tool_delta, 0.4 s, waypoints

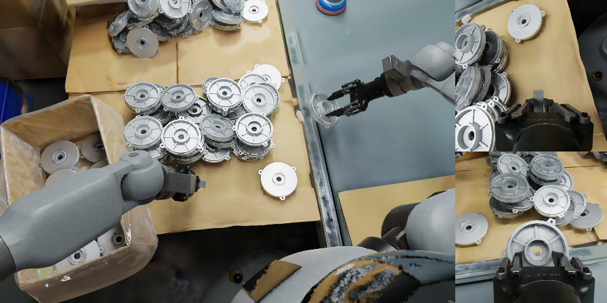R 305 851 500, -65 76 6, 7 -2 100, 49. L -82 863 262, 32 91 25, -10 29 -95, 19. Camera 983, 0 92 38, 100 0 0

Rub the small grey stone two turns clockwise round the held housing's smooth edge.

R461534493500483499456 L474511518488494495481
